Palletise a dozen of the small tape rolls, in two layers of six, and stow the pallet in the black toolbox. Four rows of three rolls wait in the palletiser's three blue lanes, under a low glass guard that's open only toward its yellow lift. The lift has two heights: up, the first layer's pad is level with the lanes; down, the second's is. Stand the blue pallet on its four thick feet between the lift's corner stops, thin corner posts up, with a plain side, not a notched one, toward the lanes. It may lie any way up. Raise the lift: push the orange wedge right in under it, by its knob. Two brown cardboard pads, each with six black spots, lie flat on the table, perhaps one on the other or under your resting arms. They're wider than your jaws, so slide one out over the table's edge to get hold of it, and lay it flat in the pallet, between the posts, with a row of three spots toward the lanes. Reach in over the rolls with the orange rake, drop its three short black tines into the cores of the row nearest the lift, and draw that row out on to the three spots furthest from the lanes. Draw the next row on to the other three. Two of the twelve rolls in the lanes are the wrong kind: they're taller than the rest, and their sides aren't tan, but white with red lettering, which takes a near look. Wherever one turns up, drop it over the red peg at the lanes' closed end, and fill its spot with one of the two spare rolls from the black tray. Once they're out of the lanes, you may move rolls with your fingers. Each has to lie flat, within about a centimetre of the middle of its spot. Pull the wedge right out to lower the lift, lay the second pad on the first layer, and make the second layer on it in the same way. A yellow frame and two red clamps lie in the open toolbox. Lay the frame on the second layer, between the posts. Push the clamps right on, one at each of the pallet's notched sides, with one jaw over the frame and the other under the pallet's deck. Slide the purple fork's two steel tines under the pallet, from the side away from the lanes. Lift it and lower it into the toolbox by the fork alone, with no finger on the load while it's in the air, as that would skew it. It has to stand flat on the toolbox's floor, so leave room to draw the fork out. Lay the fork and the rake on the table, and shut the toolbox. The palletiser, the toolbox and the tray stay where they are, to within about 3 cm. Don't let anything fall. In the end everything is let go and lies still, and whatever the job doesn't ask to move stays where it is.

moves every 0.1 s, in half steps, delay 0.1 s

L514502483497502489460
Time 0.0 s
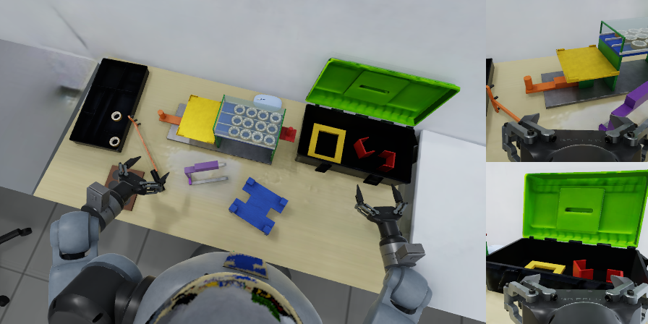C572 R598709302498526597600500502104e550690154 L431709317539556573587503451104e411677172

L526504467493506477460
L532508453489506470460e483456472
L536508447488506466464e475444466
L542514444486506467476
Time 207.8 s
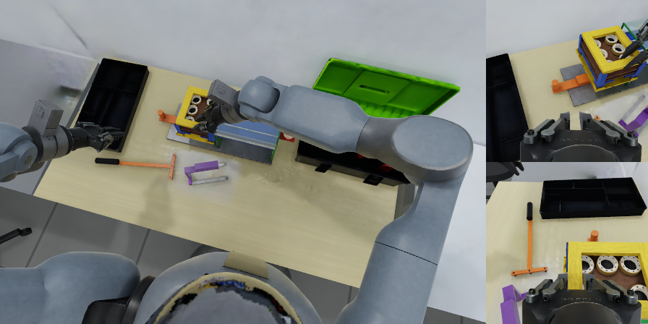C572 R459700345438577515524501597022e575608286 L413682332533582547582499443015e389552237

R500510500
R501508502
R500506500
hold
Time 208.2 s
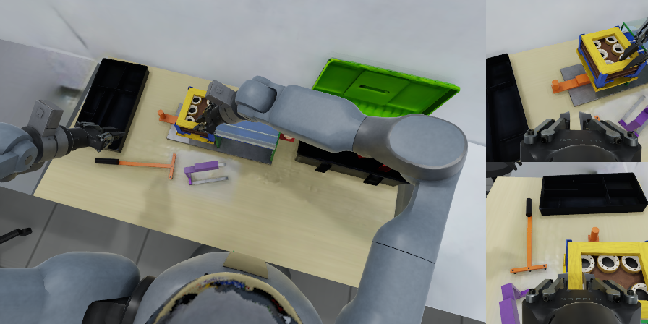C572 R459702345439578514524501597022e574608286 L413682332533582547582499443015e389552237

hold
hold
R500502500500500500514
R500502500500500500510
R500500500500500500508
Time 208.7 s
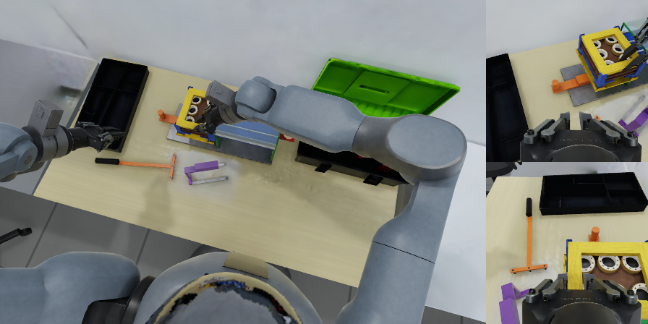C572 R459702345439578514524501597026e574608286 L413682332533582547582499443015e389552237

hold
hold
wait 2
R514484498
R525468494
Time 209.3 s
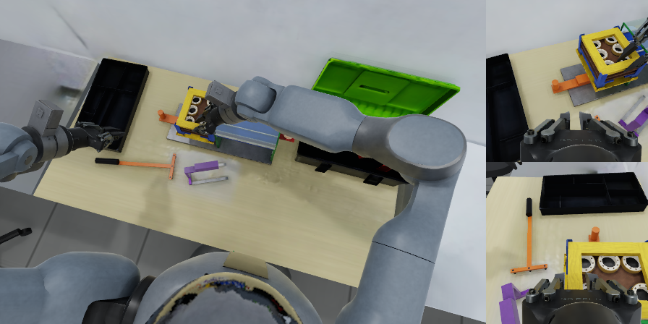C572 R459702345439578514524501597031e575607286 L413682332533582547582499443015e389552237

R556444492501498498500
R575428486501496496500
R580444495502496491500
R572470495501494489500
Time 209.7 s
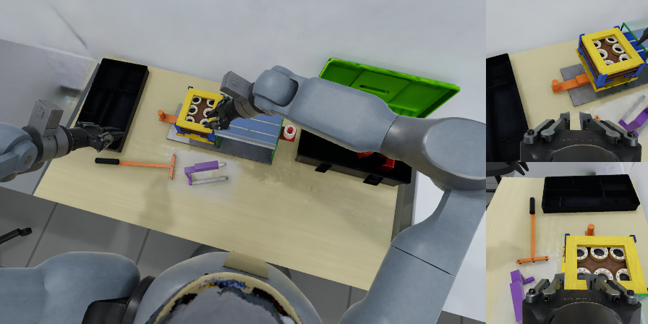C572 R471691344441579514523500597031e582600281 L413682332533582547582499443015e389552237

R569484494499492490500
R548488500500496494500e505462482
R549488504500496494500e503460482
R565488500501494489500
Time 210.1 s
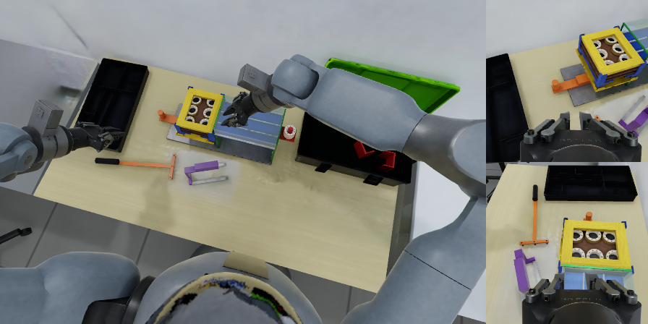C572 R483687343445583511518500598031e586592276 L413682332533582547582499443015e389552237

R575484507501496489500
R549486504500496494500
R549490504500496494500
R563492502502494491500
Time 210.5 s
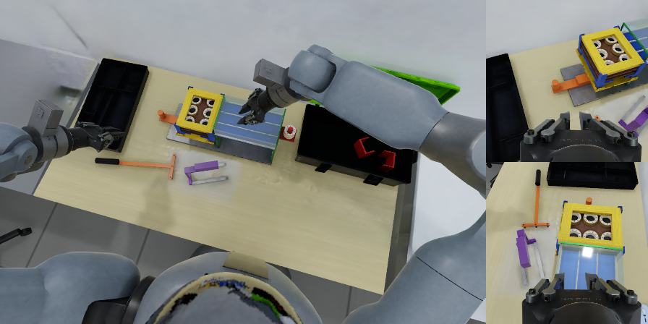C572 R495685343450586508514499599031e588587272 L413682332533582547582499443015e389552237

R577490506502496491500
R549492504500496494500
R549494504500496494500e502482487
R563494500502494491500
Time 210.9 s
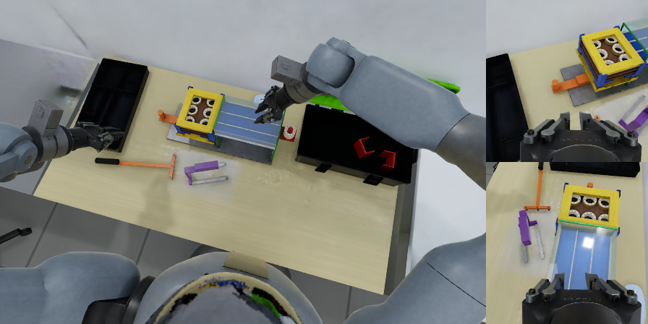C572 R507684343454589507510498599031e590584269 L413682332533582547582499443015e389552237

R579494506501496489500
R551494504500496494500
R549496504500496494500
R563498500501494489500
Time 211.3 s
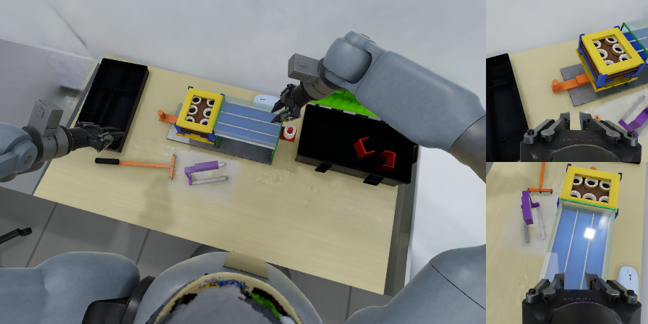C572 R520684343459591505506497600031e592581266 L413682332533582547582499443015e389552237

R576496504501496489500
R551494504500496494500
R552496505500496494500
R563498502502494491500
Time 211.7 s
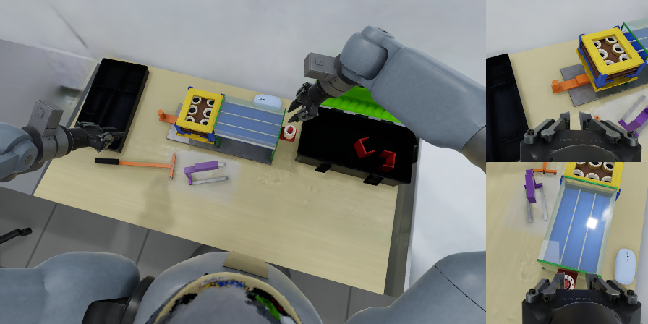C572 R532684343465594503501497600031e593580264 L413682332533582547582499443015e389552237

R576498504501496489500
R551498502500496494500
R549498502500496494500
R565498500500494492500
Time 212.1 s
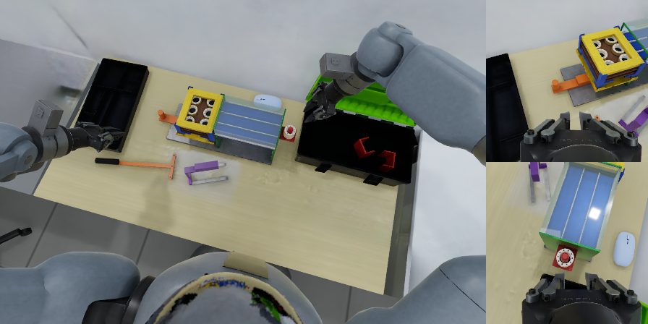C572 R544684343471596502497497600031e595579262 L413682332533582547582499443015e389552237

R576498504501494489500
R552498505502498493500
R549504502500498494500e513508494
R565510500500494492500
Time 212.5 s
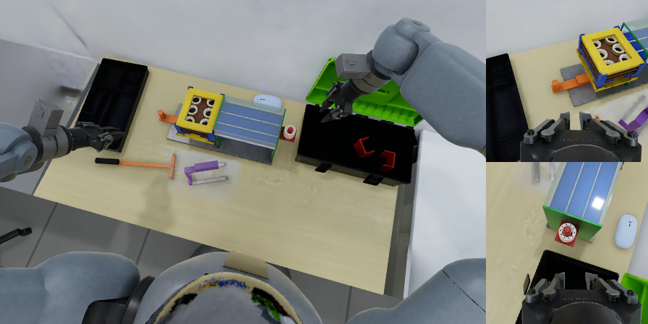C572 R556684344477597502493497600031e596579261 L413682332533582547582499443015e389552237

R571514502500494492500
R548512500500496494500
R546520501500498494500
R556530500500496492500
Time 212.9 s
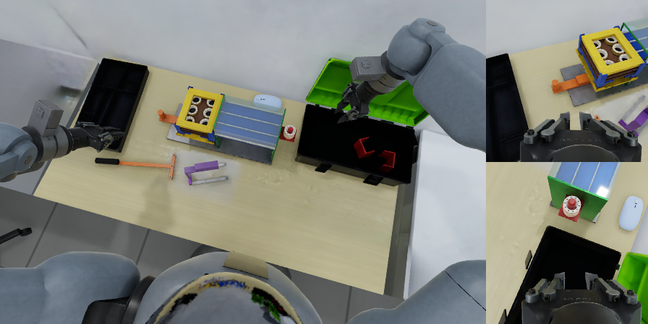C572 R568687344482598501489497599031e598581260 L413682332533582547582499443015e389552237

R566538499499496490500
R544524499498496494500
R539528499499496496500
R552540499500496494500
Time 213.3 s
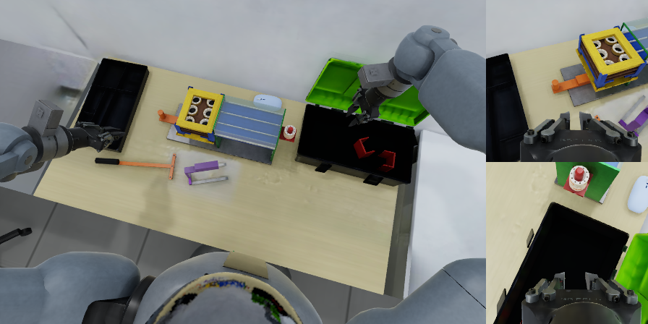C572 R579693344488599500484498599031e599584261 L413682332533582547582499443015e389552237

R560550497500496492500
R539534499
R535534500499498496500
R546544501500496494500
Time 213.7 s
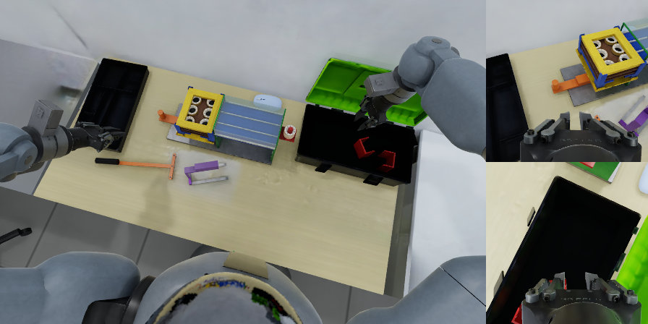C572 R588700344492600500482498598031e600587262 L413682332533582547582499443015e389552237

R551552497500496492500
R534536496
R529530498499500496500
R527530500499498496500
